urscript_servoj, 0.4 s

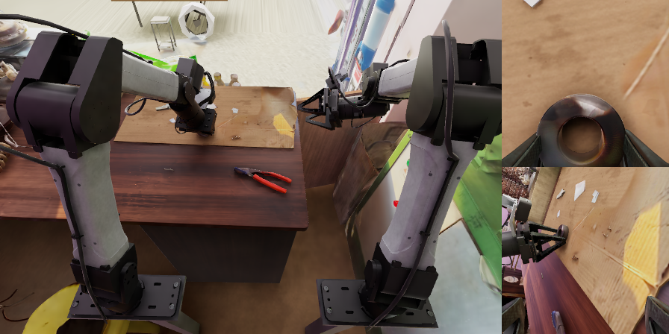R joints -8 123 83 -31 -68 -8, 452 -147 92, 25 90 -36, 37 -43 -82, 80. L joints -11 115 74 -21 0 0, 457 152 23, 45 -8 -89, -19 -98 0, 51. Camera -96 -8 543, 62 2 -79, 2 -100 -1
servoj([-0.1407, 2.1550, 1.4478, -0.5423, -1.1861, -0.1447]) # right
rq_move(48) # right
servoj([-0.1904, 2.0110, 1.2854, -0.3748, -0.0007, 0.0003]) # left
rq_move(123) # left

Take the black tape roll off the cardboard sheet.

servoj([-0.1781, 2.2204, 1.4586, -0.3394, -1.2822, 0.1473]) # right
rq_move(76) # right
servoj([-0.1855, 1.8215, 1.2588, -0.3754, 0.0018, 0.0045]) # left
rq_move(228) # left
